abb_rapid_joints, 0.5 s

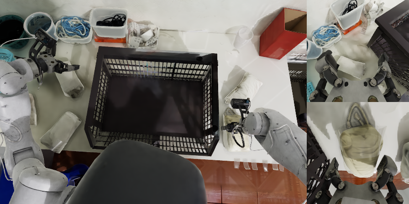R joints -128 52 103 -101 42 8 40, 415 -328 42, 10 3 -99, 26 -97 0, 120. L joints 77 -50 -124 -106 24 -29 -80, 459 447 211, 76 -30 -58, -37 -93 0, 120. Camera 170 -13 923, 28 9 -96, 30 -95 0
T_ROB_R: MoveAbsJ [-127.8,52.0,103.0,-100.9,41.8,8.3,40.1], vmax, fine, tool0;
T_ROB_R: g_MoveTo 119.7;
T_ROB_L: MoveAbsJ [76.9,-50.0,-123.5,-105.7,24.2,-29.2,-80.3], vmax, fine, tool0;
T_ROB_L: g_MoveTo 120.2;

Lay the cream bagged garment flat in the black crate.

T_ROB_R: MoveAbsJ [-131.1,52.3,103.6,-99.8,41.5,8.6,38.0], vmax, fine, tool0;
T_ROB_R: g_MoveTo 79.8;
